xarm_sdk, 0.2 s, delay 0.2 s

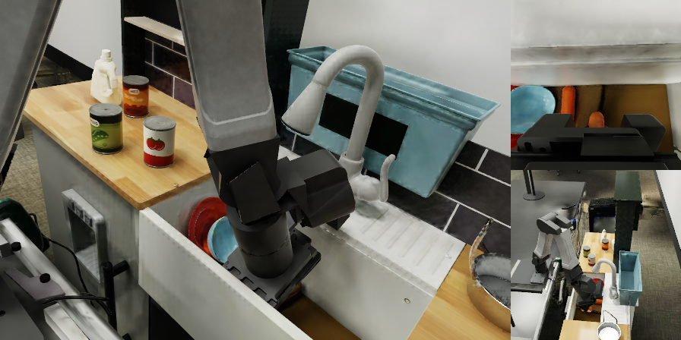R 261 -145 29, 43 -1 -90, -3 -100 0, 25. Camera -26 -315 442, 69 50 -52, 65 -74 15
arm.set_servo_cartesian([261.0, -144.5, 28.7, -179.9, -25.2, -2.0])
arm.set_gripper_position(283)

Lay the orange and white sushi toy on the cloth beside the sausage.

arm.set_servo_cartesian([267.1, -140.6, 30.4, -179.8, -27.0, -0.9])
arm.set_gripper_position(0)
